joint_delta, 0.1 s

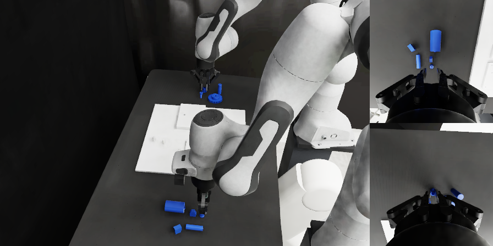R joints -8 21 -16 -138 13 157 8, 443 -468 36, 0 -1 -100, -100 -3 0, 14. L joints -16 3 6 -159 -1 162 -56, 380 188 61, 0 0 -100, 4 -100 0, 32. Camera 345 798 880, 11 -76 -64, -99 -15 0

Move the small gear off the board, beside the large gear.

R497506504498505508496521 L500500500500500500500501
